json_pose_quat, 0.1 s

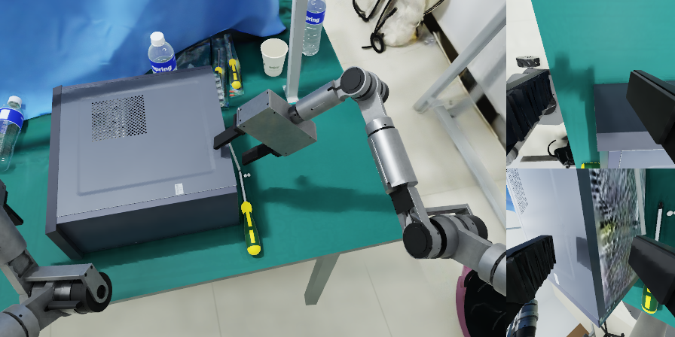R 506 27 160, 6 72 -69, -7 -69 -72, 72. L 338 456 157, 1 0 -100, 100 7 1, 72. Camera -12 31 916, 53 -4 -85, -9 -100 0
{"right": {"position": [0.506, 0.027, 0.160], "rotation": [0.394, -0.918, 0.041, -0.013], "gripper": 0.072}, "left": {"position": [0.338, 0.456, 0.157], "rotation": [0.003, 0.683, 0.730, 0.003], "gripper": 0.072}}

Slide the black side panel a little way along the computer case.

{"right": {"position": [0.508, 0.031, 0.160], "rotation": [0.400, -0.915, 0.042, -0.015]}, "left": {"rotation": [0.002, 0.684, 0.730, 0.002]}}
